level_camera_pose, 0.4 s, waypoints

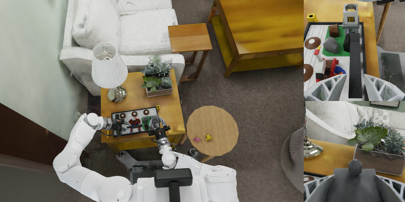R 19 1301 430, -26 21 94, 95 -10 29, 58. L -165 1320 389, 70 71 11, 16 0 -99, 23. Camera 1433, -1 92 40, 100 1 0
R505825357474521594595490529058 L459830347570571511516500401023

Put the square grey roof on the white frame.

R502830356486523596599499515047 L459830347570571511516499401023
